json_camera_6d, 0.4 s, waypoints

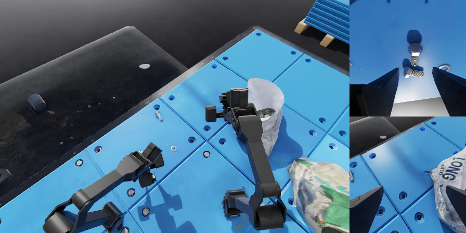R 207 -32 828, -5 -24 97, 100 -8 3, 86. L -147 214 901, -10 14 99, -95 28 -13, 45. Camera 944, -2 -54 -84
{"right": {"position": [0.207, -0.032, 0.828], "rotation": [-0.071, -0.967, -0.246, 0.996, -0.080, 0.029], "gripper": 0.086}, "left": {"position": [-0.147, 0.214, 0.901], "rotation": [0.293, 0.950, -0.104, -0.951, 0.279, -0.132], "gripper": 0.045}}

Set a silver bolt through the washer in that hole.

{"right": {"position": [0.207, -0.032, 0.828], "rotation": [-0.071, -0.967, -0.246, 0.996, -0.080, 0.029], "gripper": 0.086}, "left": {"position": [-0.148, 0.217, 0.907], "rotation": [0.288, 0.951, -0.109, -0.953, 0.274, -0.132], "gripper": 0.045}}
